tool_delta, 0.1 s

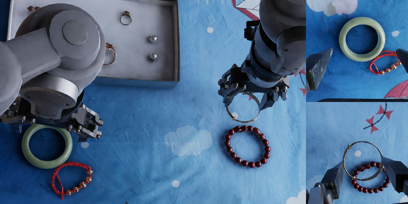R 341 814 328, 14 99 -5, 99 -14 -5, 60. L 12 807 249, 0 100 0, 99 0 -11, 88. Camera 863, 20 91 36, 98 -21 0

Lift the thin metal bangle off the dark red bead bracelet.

R519495495510510487490 L500500500500500500500
